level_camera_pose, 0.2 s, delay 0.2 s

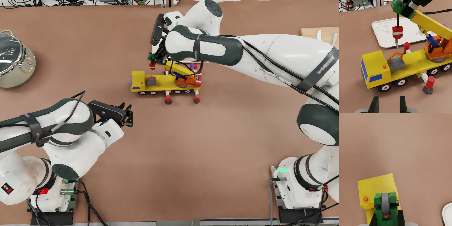R -69 801 544, -56 83 7, 18 4 98, 23. L -181 801 323, 29 59 76, 94 -2 -35, 27. Camera 1033, -1 94 35, 100 1 0
R483700386444583507518504598023 L455700331529559576594498465027

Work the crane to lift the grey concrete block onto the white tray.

R481705388456590507519502598000 L455700331529559576594498465026
